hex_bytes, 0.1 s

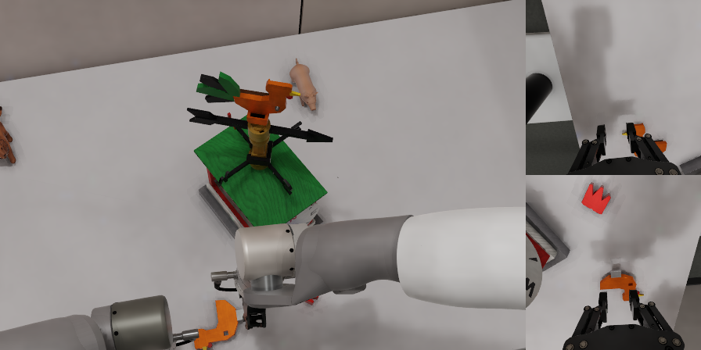R -21 986 219, -13 99 -1, 15 1 -99, 27. L -136 1000 141, 0 100 1, -17 -1 99, 26. Camera 1065, 0 92 39, 100 0 0

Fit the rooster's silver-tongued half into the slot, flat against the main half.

80D7FF7F48008008009EC7FE8047F9800800800A14
